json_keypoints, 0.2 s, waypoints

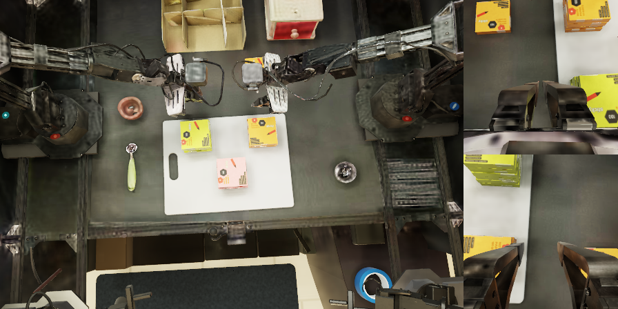R 29 -65 96, -1 54 -84, 100 6 3, 40. L 39 81 93, 0 -59 -81, -100 2 -2, 4. Camera -312 13 1002, 20 -1 -98, -5 -100 0
{"right": {"points": [30.2, -129.5, 197.2, -1.2, -66.7, 95.4, 58.8, -62.8, 97.0]}, "left": {"points": [38.2, 152.2, 190.1, 26.6, 81.6, 93.0, 50.4, 81.1, 93.4]}}

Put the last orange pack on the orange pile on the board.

{"right": {"points": [86.0, -182.3, 182.3, 53.7, -124.3, 77.9, 113.5, -122.0, 77.9]}, "left": {"points": [92.7, 115.5, 168.4, 82.3, 40.1, 74.9, 105.5, 40.7, 74.7]}}
